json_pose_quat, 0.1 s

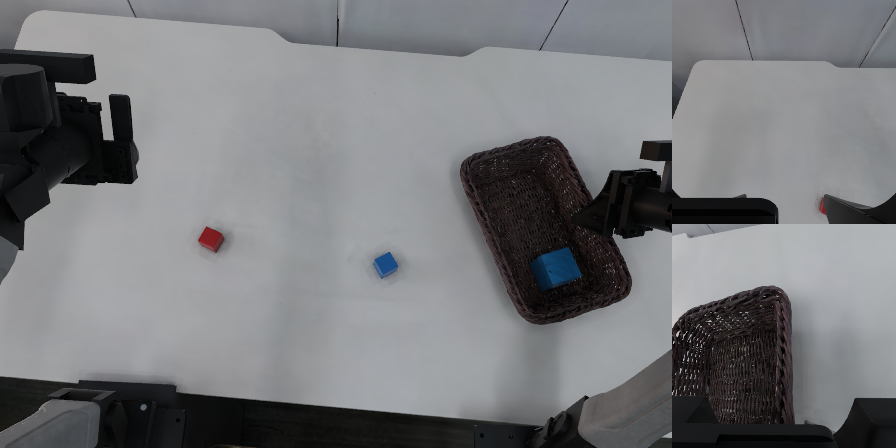R 359 -408 50, 50 50 -71, 29 -87 -41, 42. L 331 301 252, 72 0 -70, -1 -100 -1, 74. Camera 21 1 877, 35 0 -94, 5 -100 2
{"right": {"position": [0.359, -0.408, 0.050], "rotation": [0.246, -0.920, -0.079, -0.295], "gripper": 0.042}, "left": {"position": [0.331, 0.301, 0.252], "rotation": [0.005, -0.921, 0.006, -0.389], "gripper": 0.074}}

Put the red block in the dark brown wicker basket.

{"right": {"position": [0.344, -0.422, 0.082], "rotation": [0.244, -0.920, -0.082, -0.294]}, "left": {"rotation": [0.005, -0.922, 0.006, -0.388]}}
